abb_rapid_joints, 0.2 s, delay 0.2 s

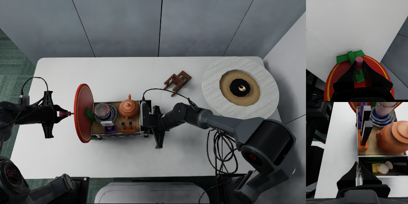R joints 44 107 -54 51 31 -91, 213 25 83, -3 55 -83, 100 5 0, 3. L joints 32 81 -41 -36 50 -37, 267 346 144, 35 -30 -89, 93 4 36, 17. Camera 2 12 837, 41 -2 -91, -1 -100 1
T_ROB_R: MoveAbsJ [44.1,107.5,-54.5,51.1,30.9,-90.9], vmax, fine, tool0;
T_ROB_R: g_MoveTo 3.0;
T_ROB_L: MoveAbsJ [31.6,80.9,-41.2,-35.9,50.1,-36.6], vmax, fine, tool0;
T_ROB_L: g_MoveTo 16.6;

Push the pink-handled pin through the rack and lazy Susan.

T_ROB_R: MoveAbsJ [44.1,107.5,-54.5,51.1,30.8,-90.8], vmax, fine, tool0;
T_ROB_R: g_MoveTo 0.0;
T_ROB_L: MoveAbsJ [27.4,79.8,-39.5,-37.1,48.9,-39.9], vmax, fine, tool0;
T_ROB_L: g_MoveTo 0.0;
